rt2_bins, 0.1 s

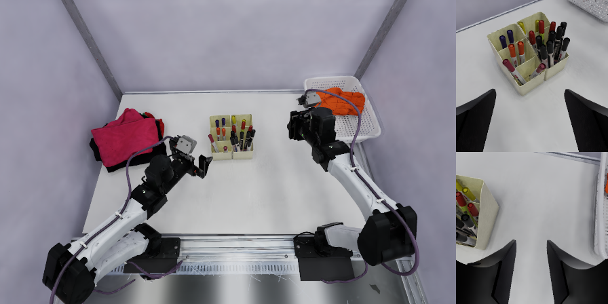R 385 -212 231, 88 21 -43, 23 -97 0, 35. L 274 123 227, 82 -55 -16, -56 -83 0, 82. Camera -160 16 970, 51 1 -86, 0 -100 -2

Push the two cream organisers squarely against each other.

1 128 128 128 128 128 128 146 128 128 128 128 128 128 5
